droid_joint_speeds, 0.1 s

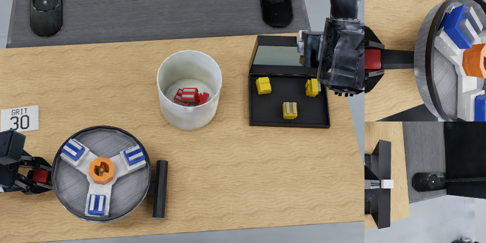R joints -23 -22 2 -101 -63 75 -45, 549 -286 214, 64 -7 -76, -10 -99 0, 0. L joints -67 55 -116 -75 34 -17 -41, 365 244 63, -9 -62 -78, -99 12 2, 30. Camera 121 -14 895, 39 -3 -92, -7 -100 0

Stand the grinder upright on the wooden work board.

[0.00, 0.00, 0.00, 0.00, 0.00, 0.00, 0.00, 1.00, -0.78, 0.75, -0.10, -1.99, -0.04, 1.99, 0.36, 1.00]
